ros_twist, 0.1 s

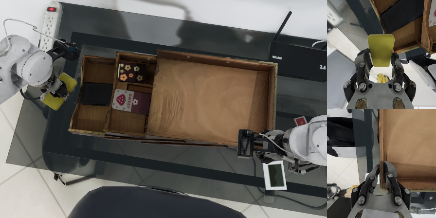R 341 -236 158, -2 47 -88, 100 4 0, 9. L 419 346 152, 1 0 -100, -41 -91 0, 55. Camera 191 -9 1068, 24 4 -97, 16 -99 0

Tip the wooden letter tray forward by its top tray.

right_twist: {linear: {x: -0.002, y: -0.009, z: -0.030}, angular: {x: 0.01, y: -0.02, z: 0.00}}
right_gripper: {position: 0.000}
left_twist: {linear: {x: 0.000, y: 0.000, z: 0.000}, angular: {x: 0.00, y: 0.00, z: 0.00}}
left_gripper: {position: 0.014}
